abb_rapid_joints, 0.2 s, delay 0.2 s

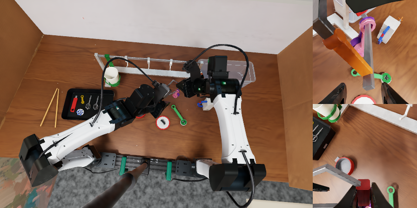R joints 7 84 80 -57 -37 -16, 333 -120 265, 33 62 -71, 59 -72 -36, 12. L joints -48 79 59 -17 5 -10, 268 -65 231, 48 -64 -60, -71 -69 17, 34. Camera 17 -44 871, 34 2 -94, 10 -100 1
T_ROB_R: MoveAbsJ [6.8,84.3,79.9,-56.7,-36.7,-16.1], vmax, fine, tool0;
T_ROB_R: g_MoveTo 11.8;
T_ROB_L: MoveAbsJ [-48.2,79.3,58.7,-17.5,4.7,-9.6], vmax, fine, tool0;
T_ROB_L: g_MoveTo 33.6;

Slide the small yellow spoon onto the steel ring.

T_ROB_R: g_MoveTo 0.0;
T_ROB_L: MoveAbsJ [-37.4,66.0,53.1,-32.1,7.9,-10.6], vmax, fine, tool0;
T_ROB_L: g_MoveTo 32.7;
